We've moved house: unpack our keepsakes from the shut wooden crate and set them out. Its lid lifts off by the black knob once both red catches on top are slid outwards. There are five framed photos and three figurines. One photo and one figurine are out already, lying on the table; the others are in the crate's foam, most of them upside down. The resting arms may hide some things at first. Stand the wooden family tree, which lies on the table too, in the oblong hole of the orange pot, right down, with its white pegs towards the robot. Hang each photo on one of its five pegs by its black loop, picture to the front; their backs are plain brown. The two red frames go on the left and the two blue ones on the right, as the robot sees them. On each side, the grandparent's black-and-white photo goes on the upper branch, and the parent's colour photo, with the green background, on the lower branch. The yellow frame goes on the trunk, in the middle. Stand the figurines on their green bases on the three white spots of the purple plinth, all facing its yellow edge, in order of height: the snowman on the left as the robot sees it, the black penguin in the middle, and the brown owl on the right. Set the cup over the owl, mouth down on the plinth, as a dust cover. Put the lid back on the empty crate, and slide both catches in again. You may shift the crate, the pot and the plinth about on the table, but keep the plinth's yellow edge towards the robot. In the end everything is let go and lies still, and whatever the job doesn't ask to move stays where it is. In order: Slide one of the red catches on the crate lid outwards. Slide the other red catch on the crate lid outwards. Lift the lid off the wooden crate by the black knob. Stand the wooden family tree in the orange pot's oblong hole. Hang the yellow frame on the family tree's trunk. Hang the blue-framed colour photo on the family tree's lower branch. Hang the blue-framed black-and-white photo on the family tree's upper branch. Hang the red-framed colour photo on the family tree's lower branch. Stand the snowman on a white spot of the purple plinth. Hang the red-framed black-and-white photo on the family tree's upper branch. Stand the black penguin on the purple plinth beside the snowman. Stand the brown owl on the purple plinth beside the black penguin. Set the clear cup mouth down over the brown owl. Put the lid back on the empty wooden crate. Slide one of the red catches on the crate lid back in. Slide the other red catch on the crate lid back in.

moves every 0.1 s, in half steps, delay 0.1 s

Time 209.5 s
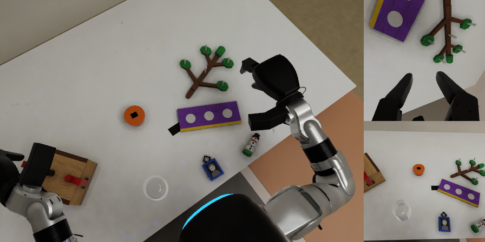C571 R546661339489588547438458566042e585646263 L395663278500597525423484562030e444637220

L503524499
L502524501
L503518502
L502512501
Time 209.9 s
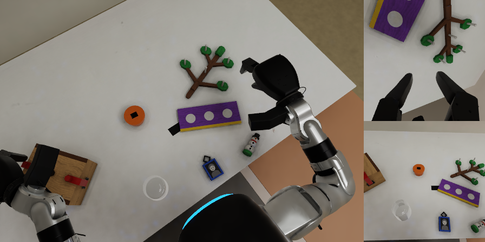C571 R546661339489588547438458566042e585646263 L395666278499597525424483562030e444638220

L493508503
L484508506
L476506508
L475508510
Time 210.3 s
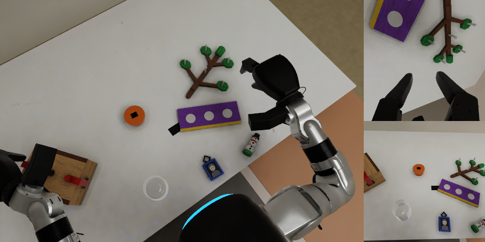C571 R546661339489588547438458566042e585646263 L392666278500597526423484562030e445638222

L484508506
L493508503
L504500500
L510492499
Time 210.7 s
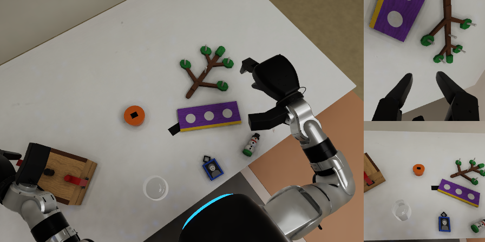C571 R546661339489588547438458566042e585646263 L390667279500597526423484562030e445636224

L510480499
L507474500
L507476500
L509478501498502499500
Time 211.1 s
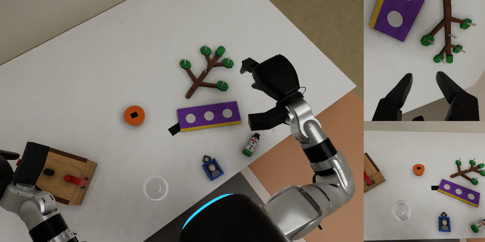C571 R546661339489588547438458566042e585646263 L391662278500597526423484562030e444635223

L529486492496502488500
L547494485492500476500
L567500481490500467500
L577506476489500462500
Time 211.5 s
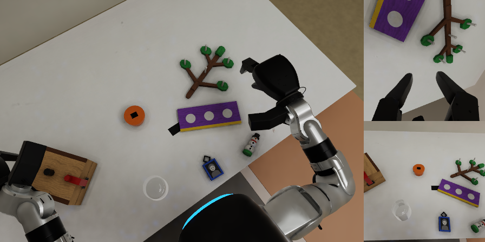C571 R546661339490588547438458566042e585646263 L397659276510597522422494562030e443633220

L579508472487500461500
L581508473488500459500
L582510472488500459500
L580508470487500461500
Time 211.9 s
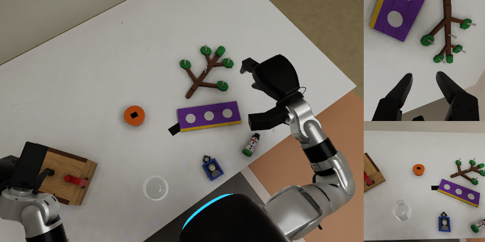C571 R546661339490588547438458566042e585646263 L410659271532593517422516561030e442631217

L569510473486500465500
L557512477489500469500
L536520488493500481500
L520530494498500489500
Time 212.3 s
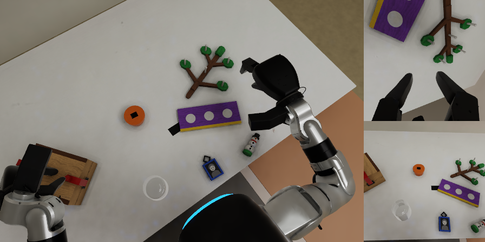C571 R546661339490588547438458566042e585646263 L420659268548587512427532560030e442630215

L509532496
L506526499
L503520502
L503522502
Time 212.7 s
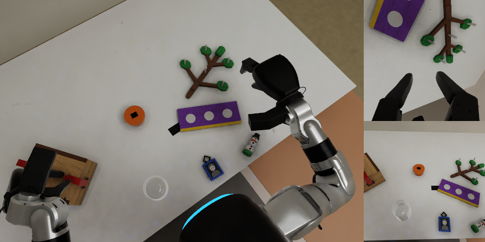C571 R546661339490588547438458566042e585646263 L421664267549586511427534559030e442632215

L503514502
L503508499
L512506496
L521506492
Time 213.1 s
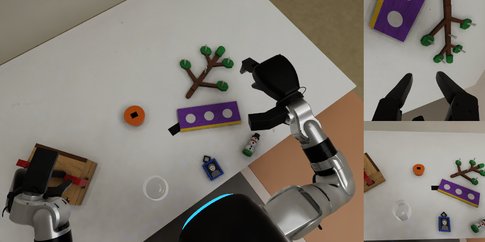C571 R546661339490588547438458566042e585646263 L421665267550586511427534559030e443633214

L529504492
L530502490
L520502494
L510504495
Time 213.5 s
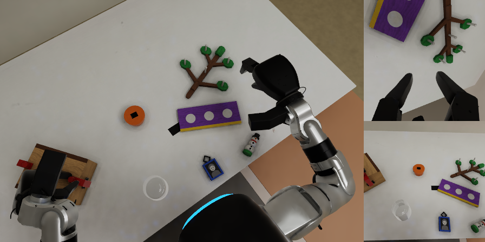C571 R546661339490588547438458566042e585646263 L426665266549586511427534560030e443634213

L499496497
L494490498
L496480500
L498476496
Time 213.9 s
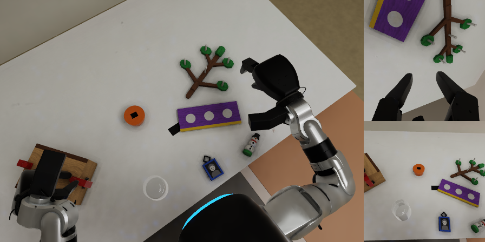C571 R546661339490588547438458566042e585646263 L425663267549586512427533560030e442632213

L499478497496502500500
L498484496494502501500
L486498500495510511500
L475506503498518522500
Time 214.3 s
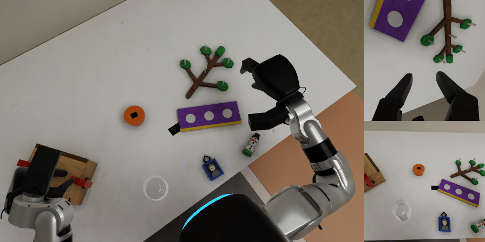C571 R546661339490588547438458566042e585646263 L424658267548587510428532561030e442630213

L467508507498524529500
L465506511500526531500
L460504510500526533500
L460508510499526532500
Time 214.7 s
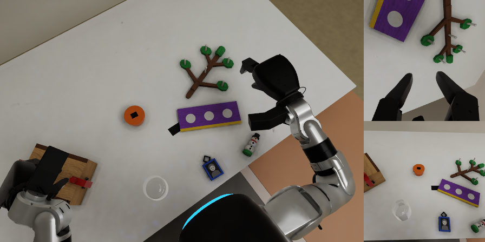C571 R546661339490588547438458566042e585646263 L419660269532595503434520572030e442630212

L462506511500528533500
L463506510500526531500
L475506506499518521500
L478504505501514517500
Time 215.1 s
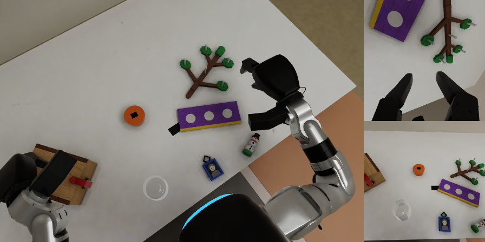C571 R546661339490588547438458566042e585646263 L413660271515599500443509582030e442631211

L480506502499512516500
L482508503499512516500
L482506503498512515500
L483510501499512513500
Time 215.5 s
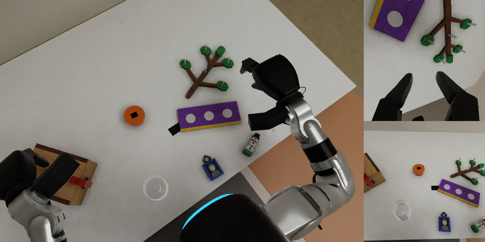C571 R546661339490588547438458566042e585646263 L410661272505600499449504586030e442631210

L483512501499510513500
L488510500499506509500
L492508497
L497508498
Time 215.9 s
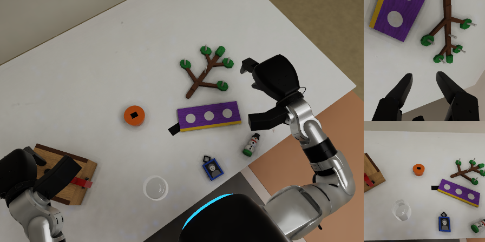C571 R546661339490588547438458566042e585646263 L408661272499600499453501588030e442631210

L498508496
L499506497
L499506497
hold
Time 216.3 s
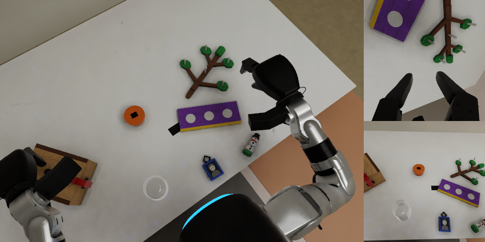C571 R546661339490588547438458566042e585646263 L408662272499600498453501588029e442632210

hold
hold
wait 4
L501508503
L501516503
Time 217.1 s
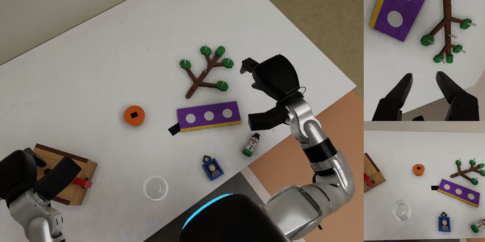C571 R546661339490588547438458566041e585646263 L408663272500600498453501588029e442632210

L500520500
L500520500
L500518500
L500518500
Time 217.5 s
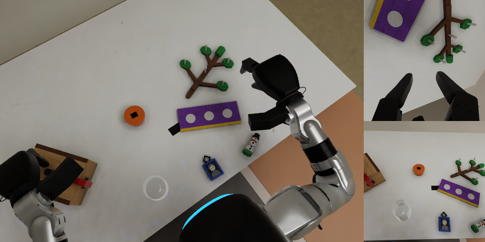C571 R546661339490588547438458566041e585646263 L408666272500600499453501588029e443633210

L500518500
L500514500
L498508499
L499504497
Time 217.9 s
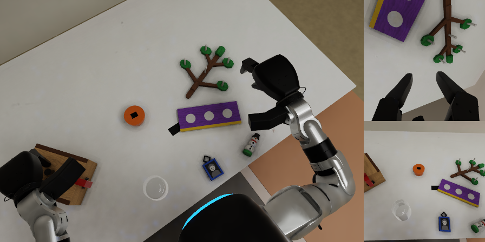C571 R546661339490588547438458566041e585646263 L408668272500600499453501588029e443634210

L501504498
hold
hold
hold
hold
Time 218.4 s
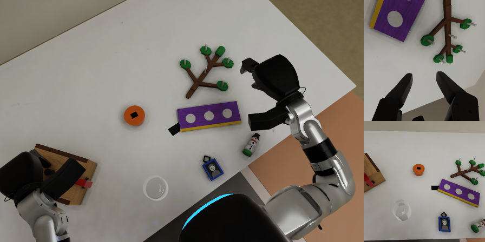C571 R546661339490588547438458566041e585646263 L408668272500600498453501588029e443634210

hold
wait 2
R500500500500500500491 L500500500502502501481
R500500500500500500491 L500500500502502501481
R500500500500500500494 L500498500500500500488
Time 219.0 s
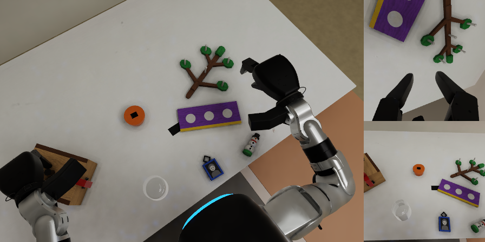C571 R546661339490588547438458566034e585646263 L408669272499600498453501588018e443635210

hold
hold
hold
L499498502500500500504
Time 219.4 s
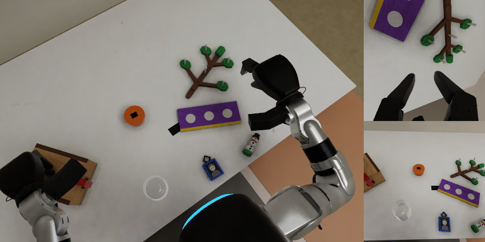C571 R546661339490588547438458566033e585646264 L408669272499600498453501588018e443634210

R476514516498496489500 L499458502
R449526532493492477500 L497420501
R425548547488488464500 L499412497
R417568552483488456500 L502426494
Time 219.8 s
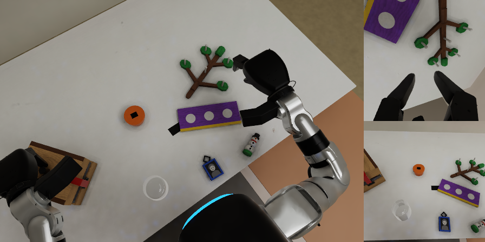C571 R537662344495589546431464562033e579645273 L408658272499600498454501589018e442631210

R414578554481488452500 L498452480
R416584553480488449500 L495468471
R435578539483490456500 L489484431
R456568532486492463500 L485494400
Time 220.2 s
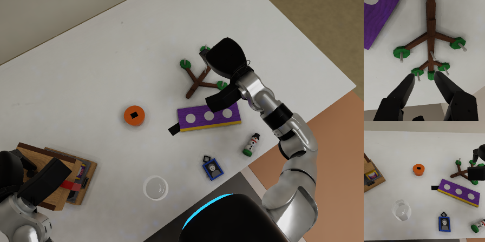C571 R519671355514591539419487558033e564643287 L407653265500600496453503588018e443624204

R479554522490494475500 L484510383
R487544520495496482500 L488514395513506499500
R500546519498496492500 L490520418520508498500
R503548521 L481514433526506504490
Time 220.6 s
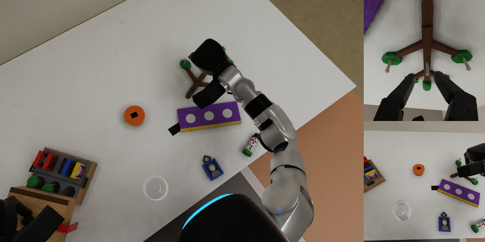C571 R517680359523591535417499556033e554642291 L405663240505600493453509588019e449619189

R503532514 L472522444515502510494
R497514505 L478536456505500508495
R492498502 L488554478501500503495
R488496500 L497572486
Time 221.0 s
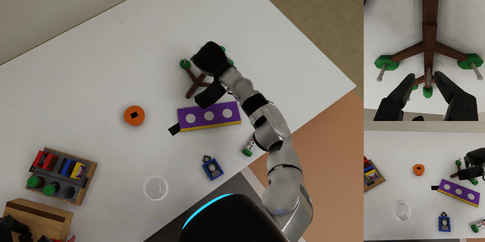C571 R519685360524591535418500557033e551642292 L401668232500600499453500588018e452627183

R488496500 L499556490
R486494500 L503534488497498498504
R490494501 L500514488
R494496501 L498506492
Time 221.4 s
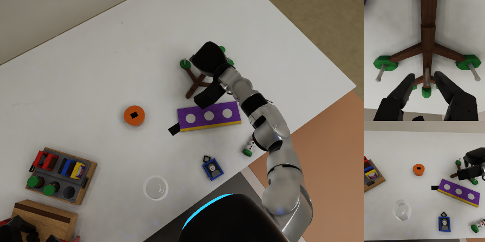C571 R518684360524590536417500556033e551642292 L401674232499600498453501588018e452629184

L500506493
L500506493
L500504496
L500502496
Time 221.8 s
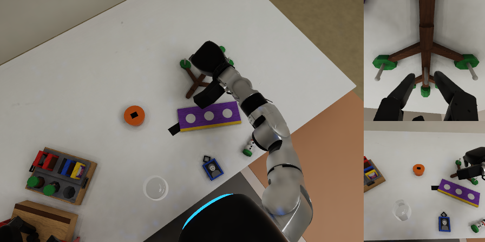C571 R518684360524590536417500555033e551642292 L401675231499600498453502588018e452629184

hold
hold
hold
hold
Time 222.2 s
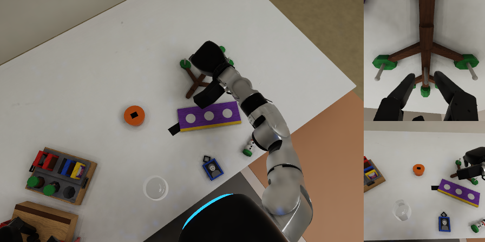C571 R518684360523590536417500555033e551642292 L401675231500600498453502588018e451629184

L500502500488502504500
L500506500473506509500
L502510501465508511500
L502512501465508511500
L501516498476504508500
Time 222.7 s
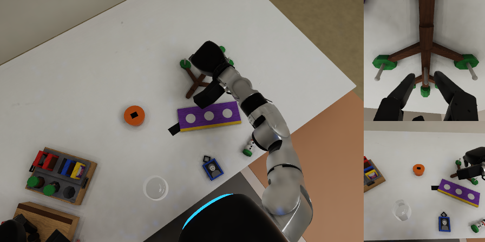C571 R517684360523590536417500555033e551642292 L401676232495598483455513588018e450627185

L500518496485502505500
L500518496493502503500
L500512500
L497504501
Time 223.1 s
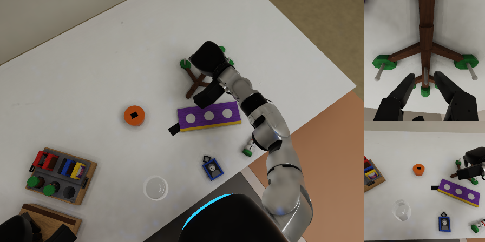C571 R517684360523590536417500555033e551642292 L402678232494597478456517588018e450627187

hold
hold
hold
R499506502
R501512503
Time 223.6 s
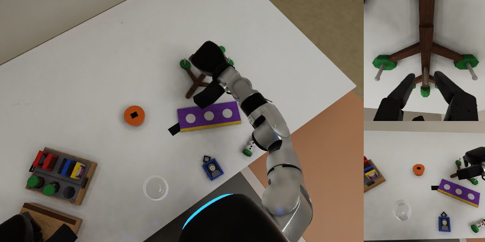C571 R517684360523590536417499555033e550642292 L402678232493597478456517588018e450628187

R502516504
R504518505
R504518505
R507518504
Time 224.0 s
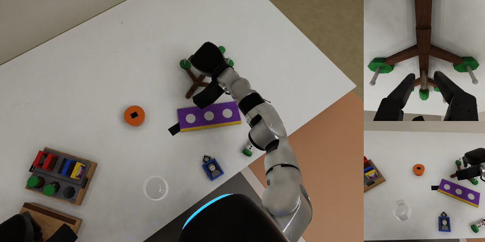C571 R517687361523591536417499555033e548641293 L401678232492597478457517588018e450628187

R507518504
R507518504498498499500
R507514504
R510514499
